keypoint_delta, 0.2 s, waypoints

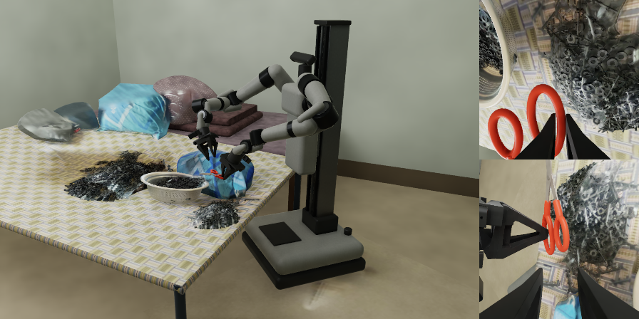R -126 622 1742, 29 73 -61, -83 51 22, 31. L -65 690 1670, -44 89 15, 67 43 -60, 9. Camera 850, 0 34 94, 100 0 0

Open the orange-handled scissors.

R497502495497503501505498500 L504493505490494505504502496
